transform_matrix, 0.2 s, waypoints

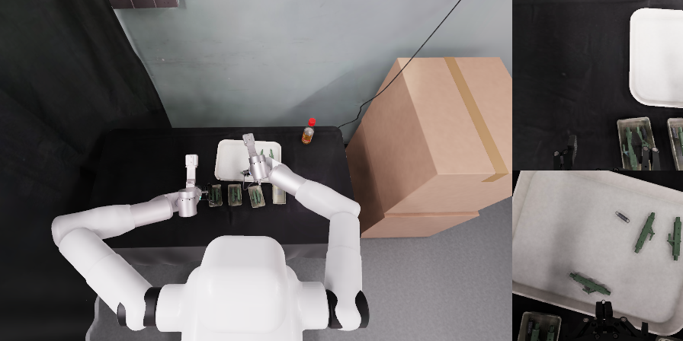R 544 -17 65, 38 9 -92, 25 -97 1, 3. L 461 206 93, 58 5 -81, 8 -100 0, 70. Camera -4 -22 1184, 45 -1 -90, 1 -100 1
right matrix: 0.890 0.254 0.379 0.544 0.237 -0.967 0.092 -0.017 0.390 0.008 -0.921 0.065; gripper: 0.003
left matrix: 0.809 0.080 0.583 0.461 0.063 -0.997 0.049 0.206 0.585 -0.003 -0.811 0.093; gripper: 0.070

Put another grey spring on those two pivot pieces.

right matrix: 0.900 0.237 0.365 0.512 0.221 -0.972 0.086 -0.015 0.375 0.003 -0.927 0.063; gripper: 0.000
left matrix: 0.810 0.083 0.580 0.461 0.067 -0.997 0.050 0.206 0.582 -0.001 -0.813 0.093
